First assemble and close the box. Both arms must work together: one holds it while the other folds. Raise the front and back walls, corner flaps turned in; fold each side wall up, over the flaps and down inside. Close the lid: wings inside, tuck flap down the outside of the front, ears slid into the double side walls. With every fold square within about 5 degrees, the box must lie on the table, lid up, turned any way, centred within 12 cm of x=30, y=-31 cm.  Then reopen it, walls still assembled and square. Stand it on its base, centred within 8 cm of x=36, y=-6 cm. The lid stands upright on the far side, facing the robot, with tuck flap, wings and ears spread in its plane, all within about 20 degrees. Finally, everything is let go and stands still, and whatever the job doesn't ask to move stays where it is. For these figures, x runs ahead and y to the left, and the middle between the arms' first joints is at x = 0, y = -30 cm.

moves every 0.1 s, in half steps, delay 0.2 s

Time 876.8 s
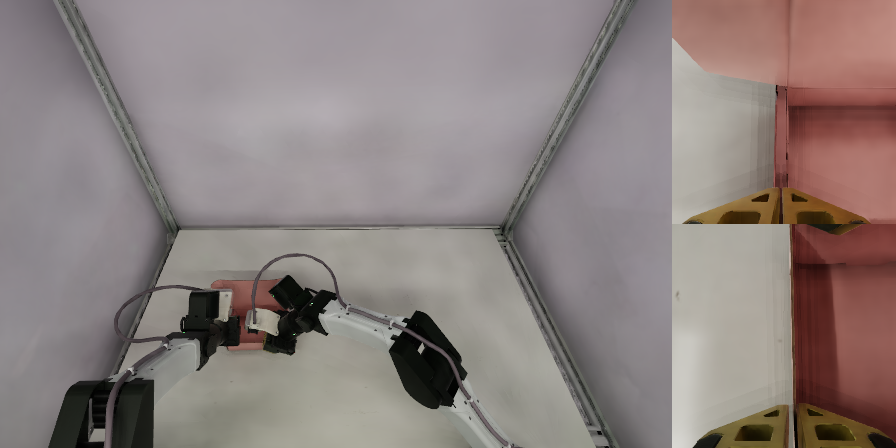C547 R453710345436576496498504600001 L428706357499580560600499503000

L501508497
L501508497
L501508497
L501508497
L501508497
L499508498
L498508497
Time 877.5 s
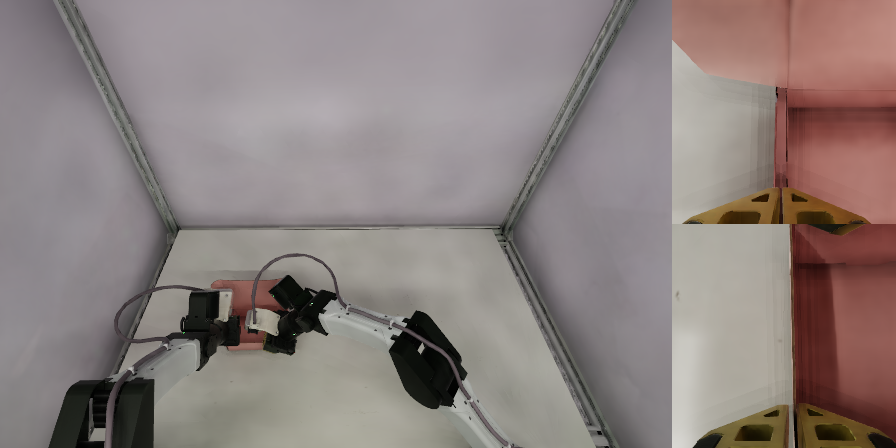C547 R453710345436576496498504600001 L428706358499579561600499503000

L500506496
L500508496
L500506496
L498508494
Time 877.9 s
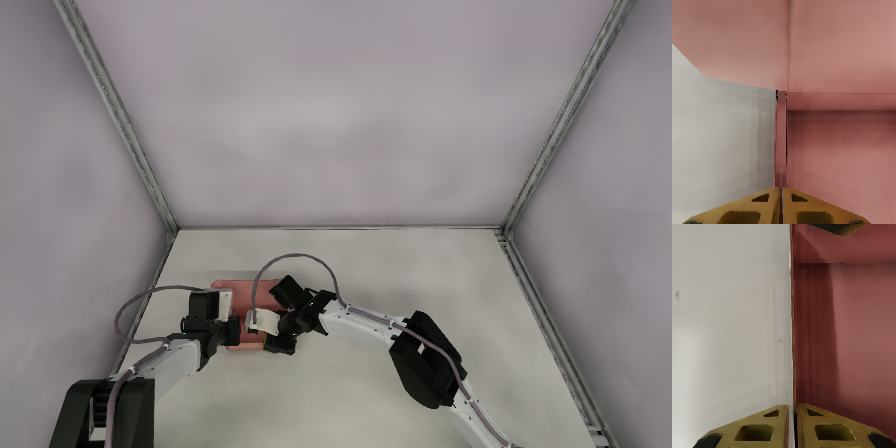C547 R453710345436576496498504600001 L428706358499579561600499503000

L498506494
L501506494
L501508494
L501506494
L498506494
L498508494
L498506494
L501506494
L501506494
L500508493
L498510489
L500512488
L499512487
L500512486
L500512486
L500512486493500500500
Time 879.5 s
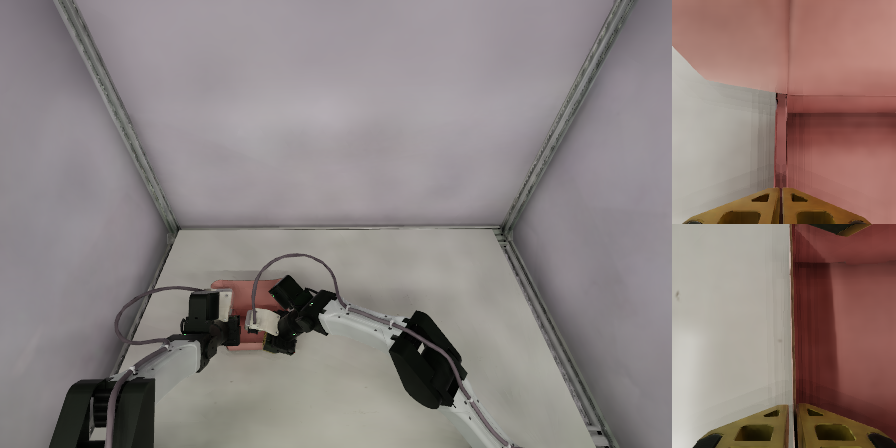C547 R453710345436576496498504600001 L428706358499578562600499503000

L500512486493500500500
L500512486493500500500
L500512486493500500500
L500512486493500500500
L500512486493500500500
L500512486493500500500
L500512486493500500500
L500512486493500500500
L500512486493500500500
L500512486
L500510488
L501508490
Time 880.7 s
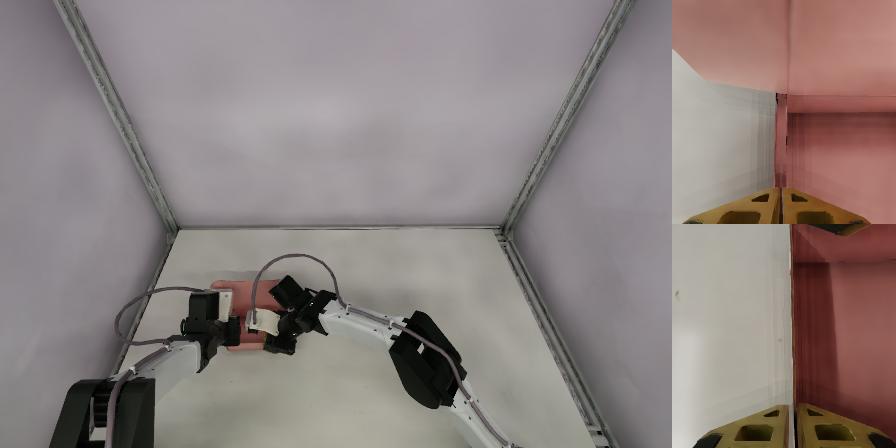C547 R453710345436576496498504600001 L428706358499578563600499503000

L501508490
L501502490
L499494491
L500486486
L500478478
L501478483
R497498502 L499480491
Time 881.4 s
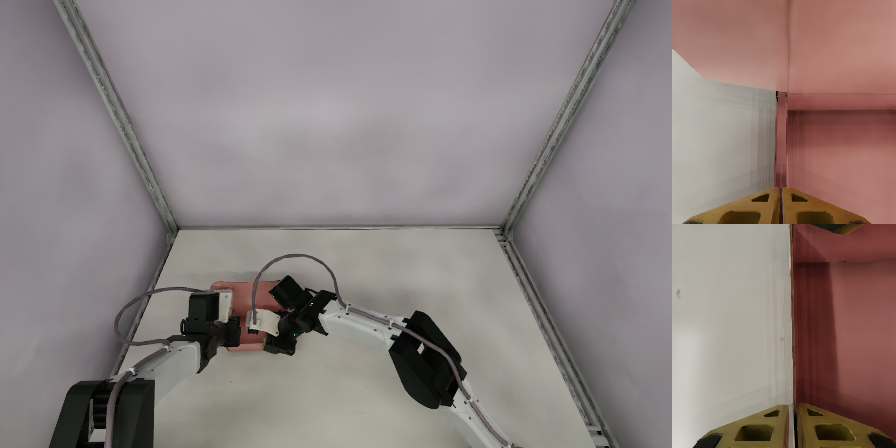C547 R453710345436577495498505600001 L428706357499579561600499503000

R498498504501500502526 L499480503
R498498504501500502526 L500480507
R498500504501500502516 L500478507507500500500
L500478507507500500500
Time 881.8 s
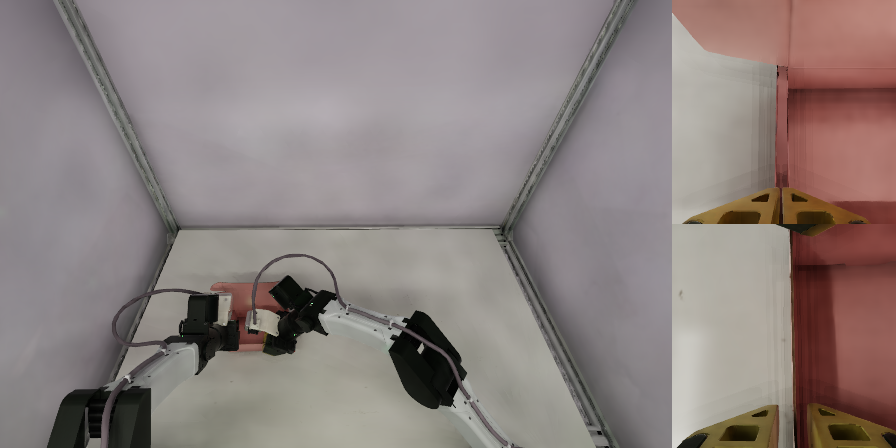C547 R453710345435576495497505600018 L429706354499581558600499503000

L500478507506500501500
R503504501 L500478507506500501500
R511494502 L501468497507500500500
R518486503 L500458488507500500500
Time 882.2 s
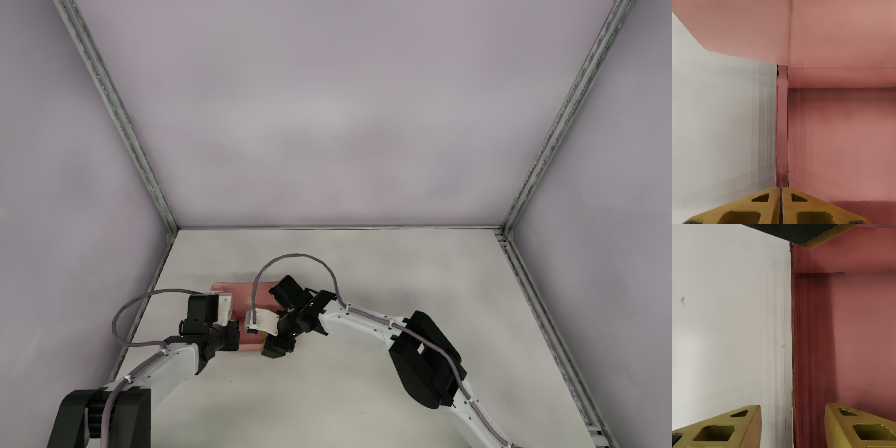C547 R452710345434575494497505600026 L429706354499581558600499503000

R533468500 L500448481507500500500
R547450499 L500436486510500501500
R566428510 L501436497513500501500
R575422521506500501500 L500442504514500500500
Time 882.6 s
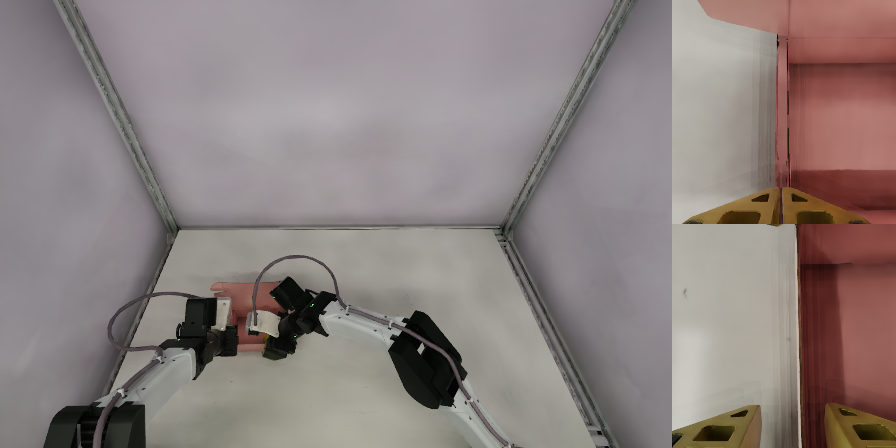C547 R453711344435576493497506600026 L429705349499583556600499503000

R574428524507500500500 L499448510514500500500
R566446517506500498500 L500450514514500500500
R555464508 L501450521516500499500
R547476503 L499450524517500501500
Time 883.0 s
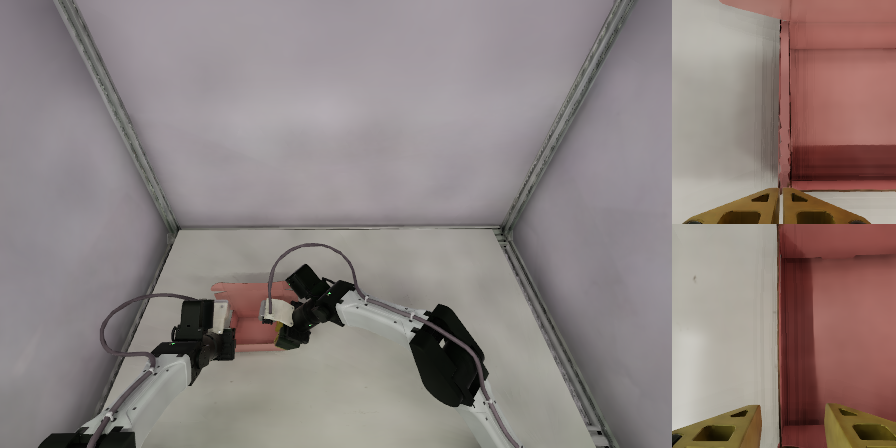C547 R462702348434575496498503600026 L429702345499584554600499503000

R544478505 L499448529519500500500
R542476506 L499446532522500500500
R539474506 L500444533522500500500
R535472503 L500444533522500500500
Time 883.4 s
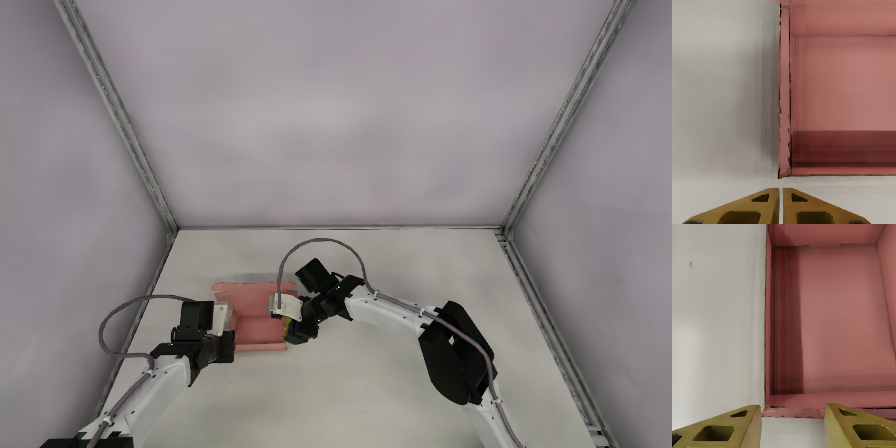C547 R466700350434575496498503600026 L429702344499585552600499503000

R533474500 L500446533522500500500
R533476500 L498446534522500500500
R533478500 L499446536522500500500
R529478498 L499446536522500500500
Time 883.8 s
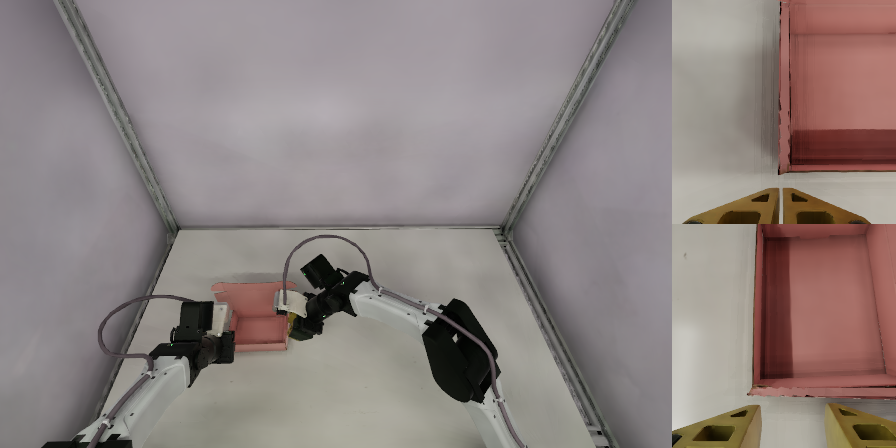C547 R469700352434575496498503600026 L429702343499585552600499503000

R526478495 L499446536522500500500
R521478491 L498446537522500500500
R521476491 L499446539523500502500
R521478491 L499444539523500502500
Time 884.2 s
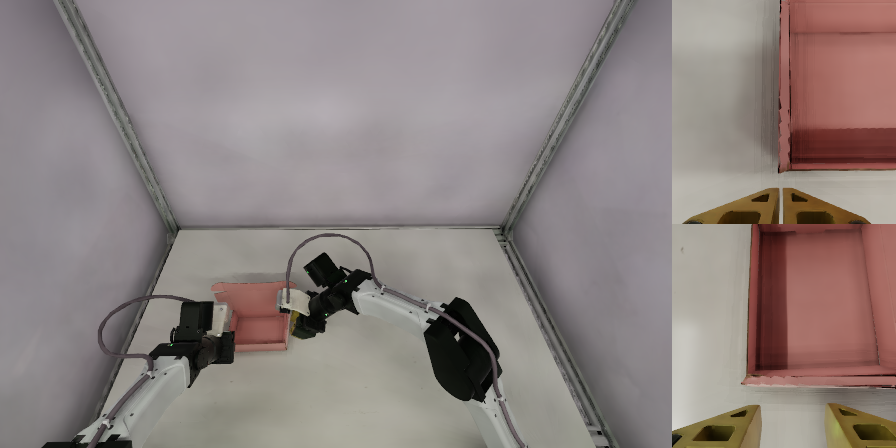C547 R470700353434575496497503600026 L429702343499585552600499503000

R519478493 L499444539523500502500
R519478493 L499444539523500499500
R519476493 L499444539523500499500
R519478493 L499446539523500499500
R519478493 L499444539524500501500
R519478493 L499444539523500502500
R519478493 L499444539523500502500
R519478493 L499446539524500501500
R516480495 L499444539523500499500
R513486499 L499446539523500499500
R509498499 L500444538523500499500
R506508498 L499446539523500502500
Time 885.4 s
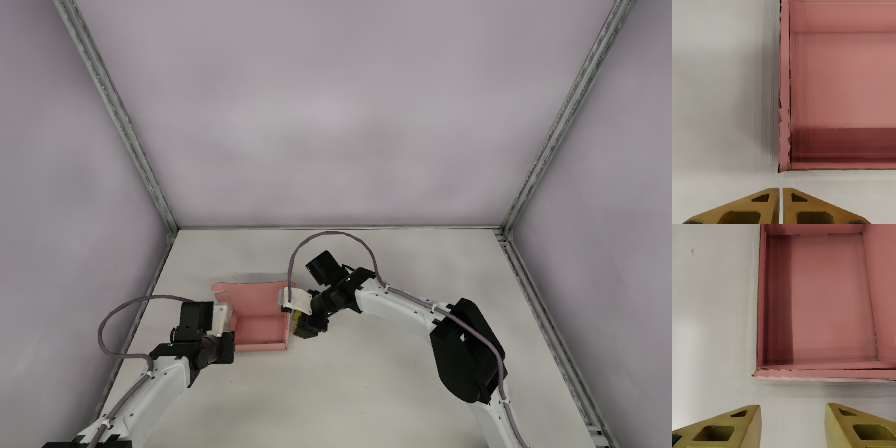C547 R472697352434575496497503600026 L429702343499585552600499503000

R504508500 L499446539523500502500
R504508500 L499444539523500502500
R504506500 L499446539523500499500
R503506501 L499446539523500499500
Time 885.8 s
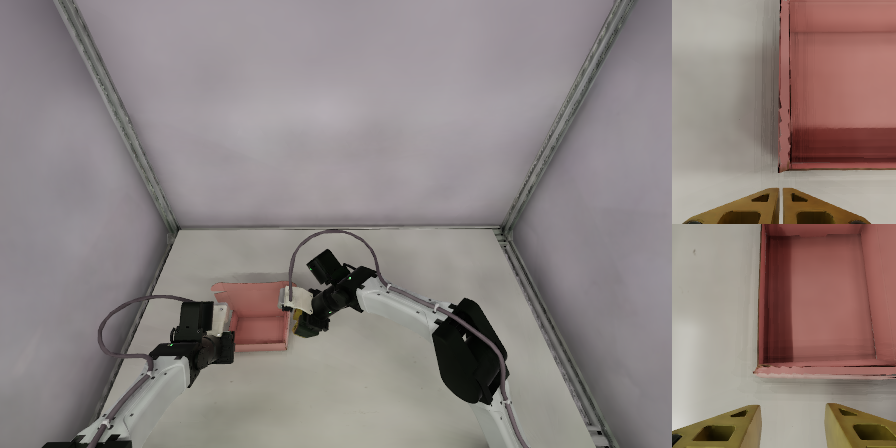C547 R472696352434575496497502600026 L429702343499585552600499503000

R503506501 L499446539523500499500
R503506501 L499446539523500502500
R503506501 L499444539523500502500
R503506501 L499444539524500501500
R517502496 L499446539523500499500
R532498494 L499446539523500499500
R551488486499500498506 L512446537523500499514
R558476487501500502506 L523446535523500502507
R567468478502500503505 L537446536523500502505
R570468472 L549448535522498500500
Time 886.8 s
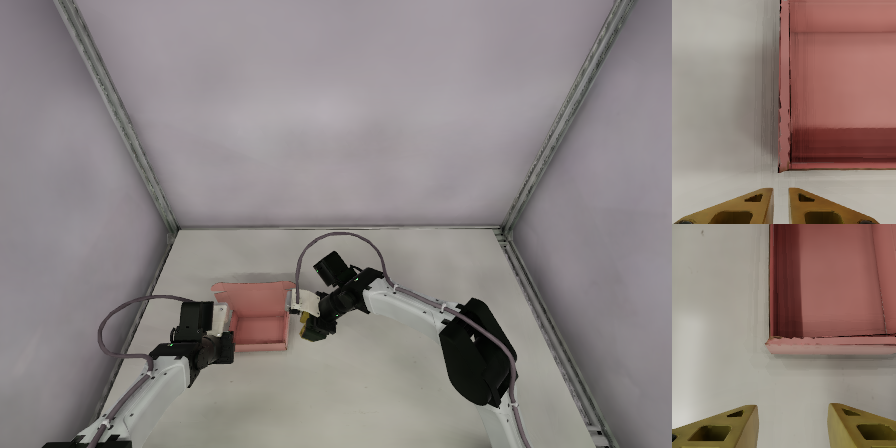C547 R477697350436576495497504600028 L429702343499585552600499503005

R568470466 L554450536523494499507
R566472465 L555452538523492499500
R543482475 L539452539523490499500
R543484470 L542454544522488498505
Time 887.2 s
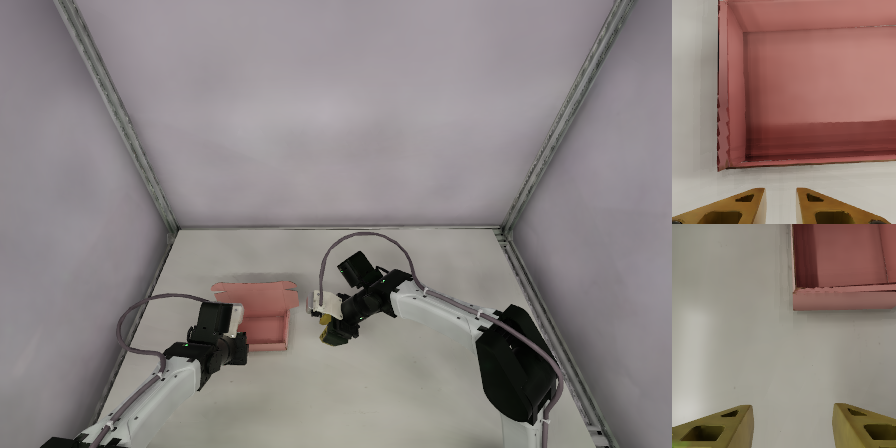C547 R491690345435576496498504600033 L438702343501585552600499499012

R549484461 L550458549521488499505
R558486453499498498506 L570460553522490498507
R556478454499498498506 L576456558524490497505
R543482460499498498505 L572456563526488495507
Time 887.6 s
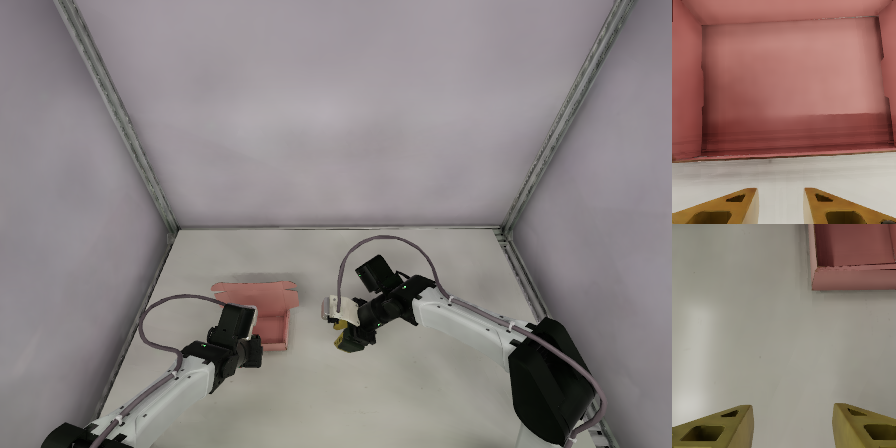C547 R499686339434575497498503600034 L446703342500586551600501499018

R535494466 L565454568526488493505
R525504472495498496500 L551452565528488492500
R515510483493498497500 L547452565528488492506
R508512490 L544452565530490491505
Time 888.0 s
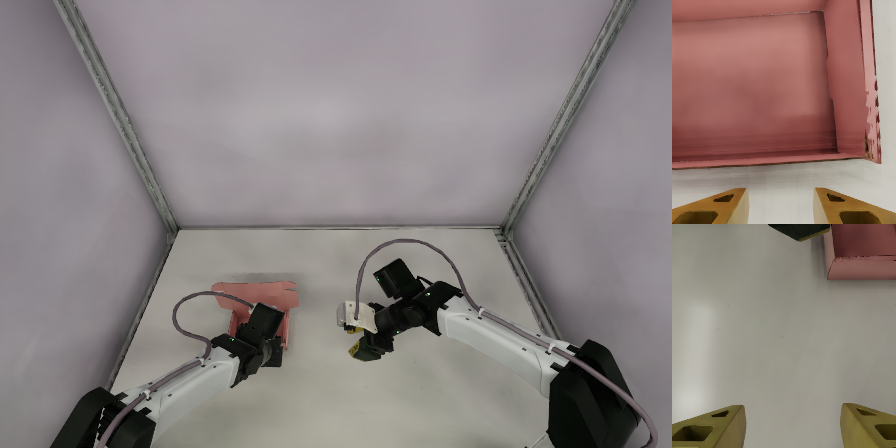C547 R506681333434575498497500600040 L455706343498587550600503499026

R504512495 L547454565527492490500
R504512495 L543454563527492490500
R502512496 L536450560527492490500
R502512496 L533452559527494490505
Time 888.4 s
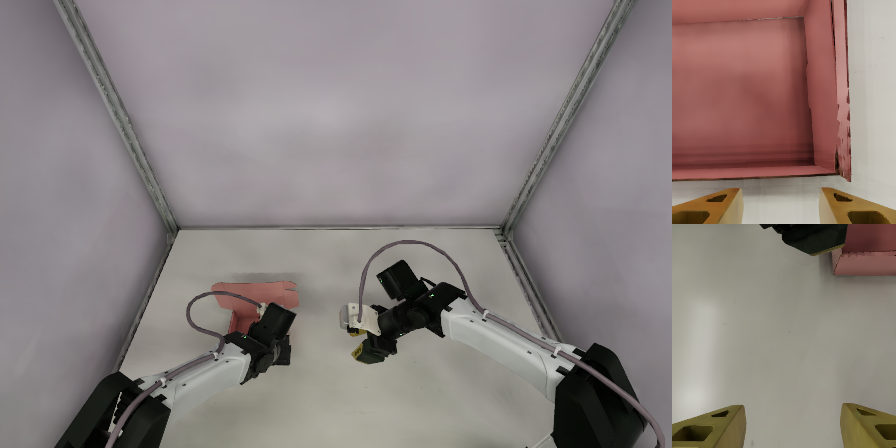C547 R507681332434575497497501600040 L459707345496586550600504501031

R503512498 L533454559527494490505
R503512498 L535458563527496490500
R503512498 L538458563527496490500
R502512496 L534454561527496490500
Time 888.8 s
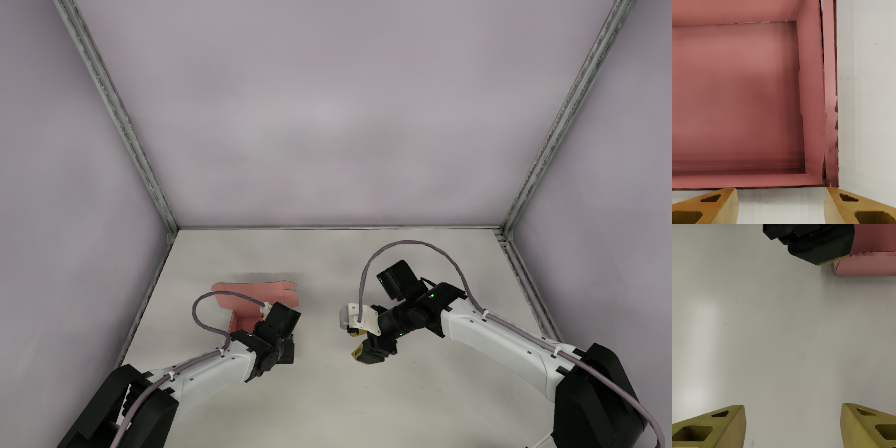C547 R507681332434575497497501600040 L461708346495586551600504502035

R502512496 L532450558527496490500
R502512496 L528448555527496490500
R502510496 L527448554527496490500
R502512496 L527448554527496490500
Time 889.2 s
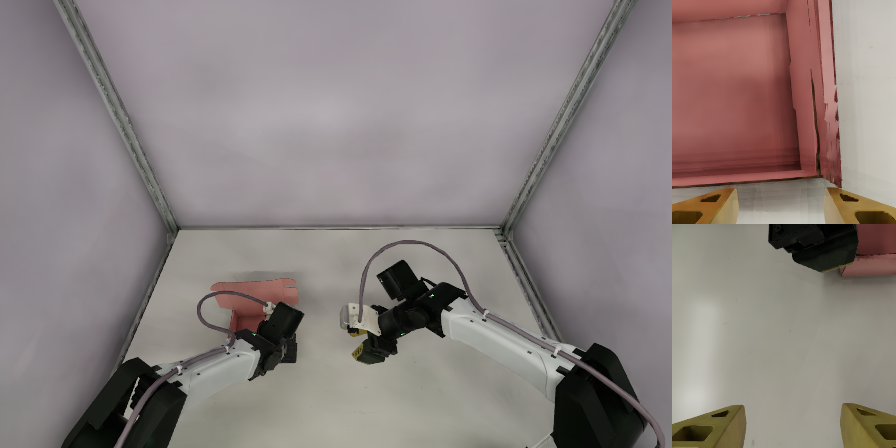C547 R507681332434575497497501600040 L462709347495586551600504502035

R501510497 L526448552524496489500
R502510499 L526448552524496489500
R502510499 L526450552524496489500
R502510499 L526450552524496489500
R502510499 L525450550524496489500
R501510497 L525450550524496489500
R502510499 L525450550524496489500
R502510499 L525450550524496489500
R501510497 L525450550524496489500
R501510497 L524454544522496490500
